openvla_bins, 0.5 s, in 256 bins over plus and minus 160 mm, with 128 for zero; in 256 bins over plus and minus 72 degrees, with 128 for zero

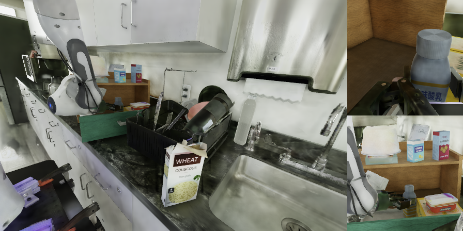R -345 -57 861, 40 -5 91, 90 21 -38, 51. Camera 352, 9 -94 -32

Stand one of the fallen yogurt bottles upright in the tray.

125 127 118 128 128 128 196
